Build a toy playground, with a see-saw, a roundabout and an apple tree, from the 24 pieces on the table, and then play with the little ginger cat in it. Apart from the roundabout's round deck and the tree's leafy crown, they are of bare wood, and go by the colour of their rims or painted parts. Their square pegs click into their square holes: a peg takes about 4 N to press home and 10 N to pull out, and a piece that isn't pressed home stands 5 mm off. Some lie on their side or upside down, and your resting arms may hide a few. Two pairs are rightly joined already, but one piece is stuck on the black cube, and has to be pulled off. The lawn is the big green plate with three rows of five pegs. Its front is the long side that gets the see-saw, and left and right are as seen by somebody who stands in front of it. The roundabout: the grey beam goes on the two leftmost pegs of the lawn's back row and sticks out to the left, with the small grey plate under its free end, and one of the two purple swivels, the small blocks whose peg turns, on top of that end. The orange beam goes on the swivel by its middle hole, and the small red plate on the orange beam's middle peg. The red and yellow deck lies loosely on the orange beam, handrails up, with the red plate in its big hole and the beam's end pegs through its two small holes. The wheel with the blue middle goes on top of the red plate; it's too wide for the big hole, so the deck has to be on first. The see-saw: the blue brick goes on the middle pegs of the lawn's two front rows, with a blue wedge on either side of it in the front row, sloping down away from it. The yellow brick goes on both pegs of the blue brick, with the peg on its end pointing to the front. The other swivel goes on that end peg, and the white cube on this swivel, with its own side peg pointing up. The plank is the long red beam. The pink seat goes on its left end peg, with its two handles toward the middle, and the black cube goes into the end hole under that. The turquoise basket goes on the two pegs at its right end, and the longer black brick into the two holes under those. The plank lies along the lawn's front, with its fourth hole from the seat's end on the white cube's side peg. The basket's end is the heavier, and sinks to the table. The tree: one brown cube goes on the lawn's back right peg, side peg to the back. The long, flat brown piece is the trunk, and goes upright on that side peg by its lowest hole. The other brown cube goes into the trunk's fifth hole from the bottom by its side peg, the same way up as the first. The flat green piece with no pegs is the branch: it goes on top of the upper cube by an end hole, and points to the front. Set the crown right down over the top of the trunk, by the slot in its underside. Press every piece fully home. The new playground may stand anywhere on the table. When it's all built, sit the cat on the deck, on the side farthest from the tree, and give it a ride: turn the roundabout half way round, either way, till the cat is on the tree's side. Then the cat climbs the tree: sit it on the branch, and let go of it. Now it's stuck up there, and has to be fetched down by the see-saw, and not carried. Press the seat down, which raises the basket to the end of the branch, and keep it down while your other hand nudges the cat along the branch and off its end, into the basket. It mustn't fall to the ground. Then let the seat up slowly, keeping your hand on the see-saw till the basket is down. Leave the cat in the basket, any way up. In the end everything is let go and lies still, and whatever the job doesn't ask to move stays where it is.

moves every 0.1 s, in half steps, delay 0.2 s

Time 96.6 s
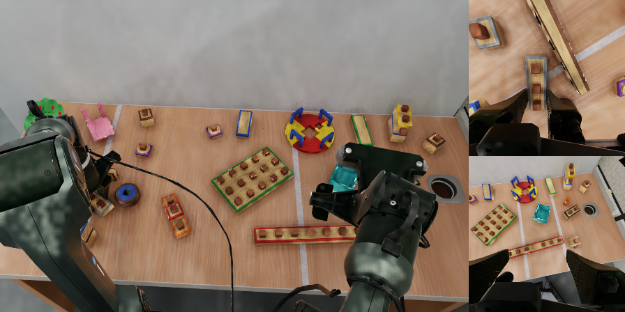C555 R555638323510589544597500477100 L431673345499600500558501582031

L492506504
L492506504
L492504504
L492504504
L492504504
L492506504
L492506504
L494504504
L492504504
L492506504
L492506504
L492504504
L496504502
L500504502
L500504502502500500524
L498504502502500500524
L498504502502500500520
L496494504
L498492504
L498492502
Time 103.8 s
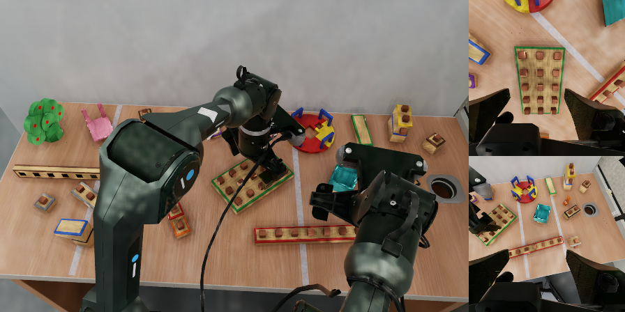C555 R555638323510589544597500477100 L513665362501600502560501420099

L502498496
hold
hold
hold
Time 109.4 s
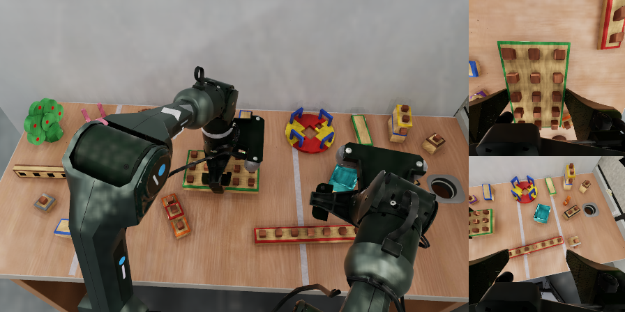C555 R555638323510589544597500477100 L495667361502600500486500401095

L480514501500522502490
L488508501498512500490
L492506502498506500490
L494506502
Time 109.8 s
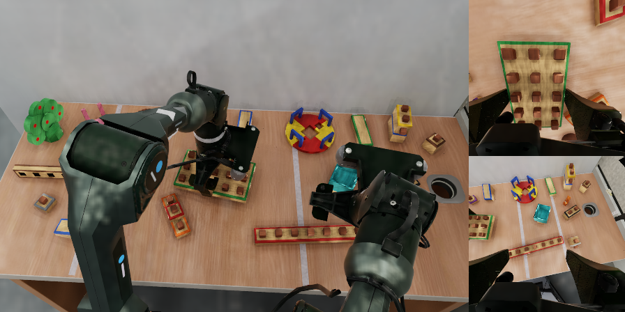C555 R555638323510589544597500477100 L492671361502600499473500404095

L494506502
L494508500
L494502500
L494502502
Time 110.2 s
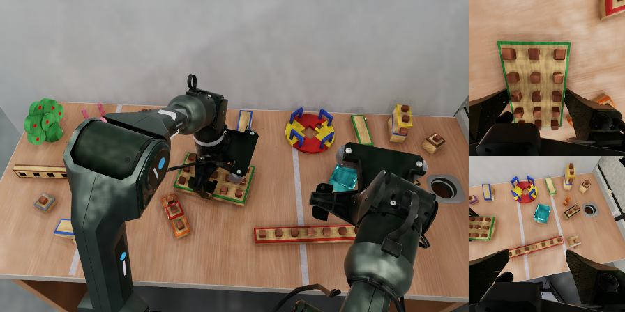C555 R555638323510589544597500477100 L492673361502600499472500404095

L494506502
L494506502
L496504502
L494504502
L494504502
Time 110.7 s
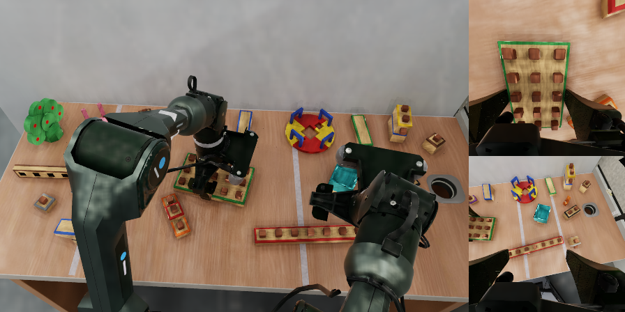C555 R555638323510589544597500477100 L492674361502600499472500404095

L494504502
L494504502
L494504502
L496502502
L496502502
L496502502
L496502502
L496502502
L496502502
R511490523502500500460 L496502502500502502514
R524482545502500500460 L496502502500502502506
R537474564504498500467 L496502502500502502505
R544470576506498498486 L496496498
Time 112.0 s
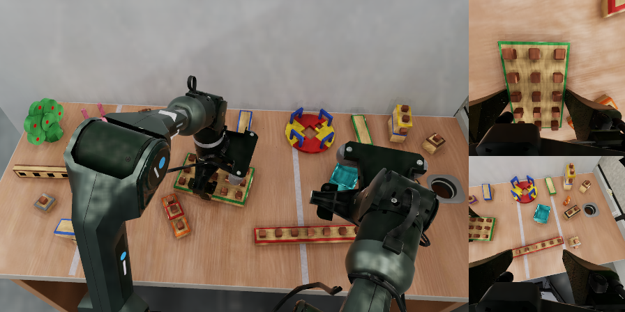C555 R556638325510590543597501477068 L492675362502600499472500404099

R542472574506496498495 L498494498
R544476576506498498500 L498478496
R546480576 L498462496
R548480576 L498450498
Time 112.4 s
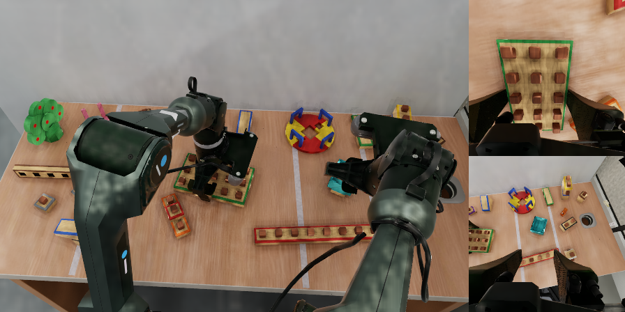C555 R563634337509590544597501478054 L492675362502600499472500404099

R550484575504498498500 L498442498
R550488577504496498500 L500442498
R550492577506496498500 L500444498
R552498575506498498500 L500458498
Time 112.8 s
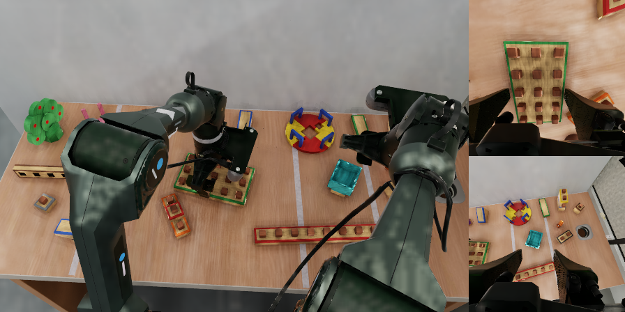C555 R571632349509589544598501478054 L492670362502600499471500404099

R552502575506498498500 L500470498
R552504573 L500480496
R554510573506498498500 L500482498
R554514571506498498500 L500482498
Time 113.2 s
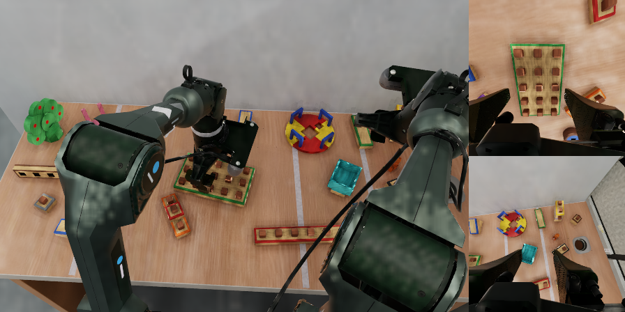C555 R579634361508589545598501479054 L492667362502600499471500404099

R552518569506498498500 L500482498
R552524567504498498500 L500486498
R552530567504498496500 L500490500
R549532564506498496500 L500496500
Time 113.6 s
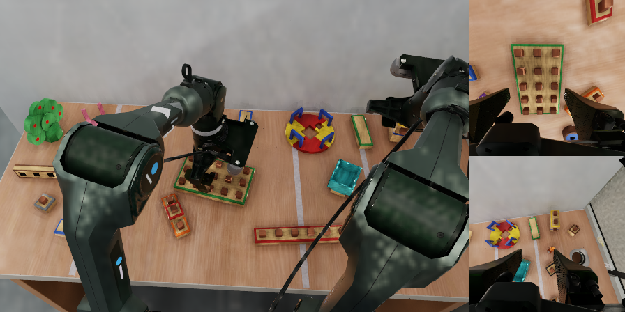C555 R587638372508588546598502480054 L492665362502600500471500404099

R545540562506498496500
R545546558506498498500
R541546556
R537548548
